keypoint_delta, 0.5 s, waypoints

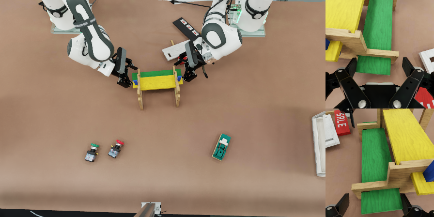R -139 1000 529, 70 72 0, -2 3 -100, 89. L 68 993 550, -71 69 -12, -18 -1 98, 89. Camera 1033, 0 94 34, 100 0 0

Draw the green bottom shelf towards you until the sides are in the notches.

R503502507507501484497496493 L493505506501503483510501495
